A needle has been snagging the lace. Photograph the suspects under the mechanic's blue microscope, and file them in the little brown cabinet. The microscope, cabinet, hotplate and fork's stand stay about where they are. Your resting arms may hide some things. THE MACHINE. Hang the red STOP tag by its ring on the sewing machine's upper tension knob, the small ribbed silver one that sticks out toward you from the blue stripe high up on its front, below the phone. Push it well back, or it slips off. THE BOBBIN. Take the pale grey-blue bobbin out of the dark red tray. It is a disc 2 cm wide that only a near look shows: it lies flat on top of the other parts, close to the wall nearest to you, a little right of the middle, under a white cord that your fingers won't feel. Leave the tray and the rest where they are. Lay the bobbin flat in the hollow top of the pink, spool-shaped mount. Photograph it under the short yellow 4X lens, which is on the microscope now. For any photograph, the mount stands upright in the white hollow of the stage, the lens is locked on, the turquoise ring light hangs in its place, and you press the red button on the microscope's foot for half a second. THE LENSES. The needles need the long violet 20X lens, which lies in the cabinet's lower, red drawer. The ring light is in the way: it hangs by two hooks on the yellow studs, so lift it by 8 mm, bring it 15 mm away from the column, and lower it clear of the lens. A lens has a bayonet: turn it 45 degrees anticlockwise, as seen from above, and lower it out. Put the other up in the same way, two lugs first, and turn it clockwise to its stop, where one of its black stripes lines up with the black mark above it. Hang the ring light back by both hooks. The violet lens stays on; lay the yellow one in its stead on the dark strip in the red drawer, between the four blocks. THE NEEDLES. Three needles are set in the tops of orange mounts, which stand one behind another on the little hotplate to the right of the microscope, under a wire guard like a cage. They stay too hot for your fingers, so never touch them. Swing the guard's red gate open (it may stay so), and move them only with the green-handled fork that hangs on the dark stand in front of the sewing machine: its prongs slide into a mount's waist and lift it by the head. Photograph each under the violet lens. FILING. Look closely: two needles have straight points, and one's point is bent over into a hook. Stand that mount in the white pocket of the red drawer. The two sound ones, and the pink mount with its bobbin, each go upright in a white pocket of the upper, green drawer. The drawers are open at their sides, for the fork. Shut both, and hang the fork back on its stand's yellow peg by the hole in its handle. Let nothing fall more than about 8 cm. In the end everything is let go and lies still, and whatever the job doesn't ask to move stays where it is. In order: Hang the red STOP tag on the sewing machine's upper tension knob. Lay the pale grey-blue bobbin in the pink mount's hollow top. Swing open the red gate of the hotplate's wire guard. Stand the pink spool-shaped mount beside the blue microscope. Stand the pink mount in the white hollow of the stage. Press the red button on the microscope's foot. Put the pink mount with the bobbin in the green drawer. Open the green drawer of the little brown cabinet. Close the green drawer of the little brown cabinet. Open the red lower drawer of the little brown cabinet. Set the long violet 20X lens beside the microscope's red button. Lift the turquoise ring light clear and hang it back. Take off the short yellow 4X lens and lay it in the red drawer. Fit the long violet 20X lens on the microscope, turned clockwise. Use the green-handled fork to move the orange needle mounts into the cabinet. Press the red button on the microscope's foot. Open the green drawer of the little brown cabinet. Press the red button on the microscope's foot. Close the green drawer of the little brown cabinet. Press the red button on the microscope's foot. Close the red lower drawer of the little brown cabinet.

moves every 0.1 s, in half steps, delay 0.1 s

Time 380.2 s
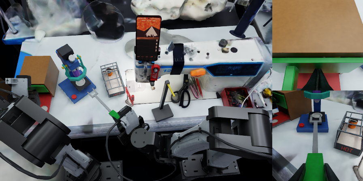C562 R483679321433527570572500569022 L400684349498558582600500502000

R587532490504560492490 L576492426495524488500
R607540477506570490490 L606480411495534488500
R596536469506560492490 L642480429492550496500
R581528474506550494490 L664490452490560500500
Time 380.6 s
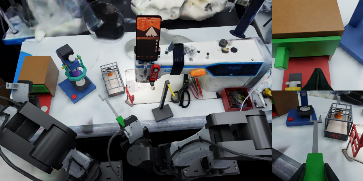C562 R490683313450528582585499552021 L408681340507560579600500491000

R560532493504542500490 L657514491492560502500
R544540506502536502490 L643532521494554504500
R529538523504528500490 L608550545498540500500
R517528531508518498490 L571560557500526498500
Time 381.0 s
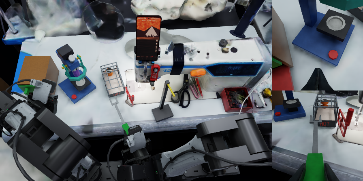C562 R493687310461530587591501541021 L427682342525563573594504465000

R515510527508512498490 L540560546496512496500
R515500523508510498490 L527560527492504492500
R517496517508508496490 L516536505494500494500
R519496515508508494490 L510522494496498494500
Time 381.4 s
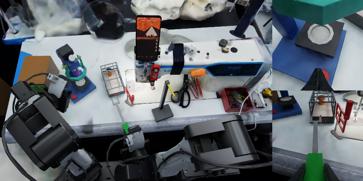C562 R493690311463530588593503538022 L434690351533564570589503455000

R519498515508508494490 L511514486496498494500
R519498515510508494490 L515514483494498494500
R519498513508506494490 L517516481492498492500
R516500509506504494490 L517516481492500492500
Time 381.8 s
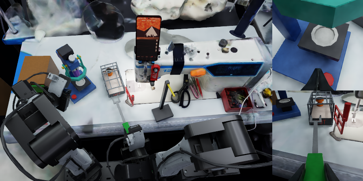C562 R493690312465528589593503536022 L433690352532563571590504456000

R512502507504502494490 L513512485494500494500
R508502502 L509506488496500496500
R506504502 L506504492
R502504500 L504500494
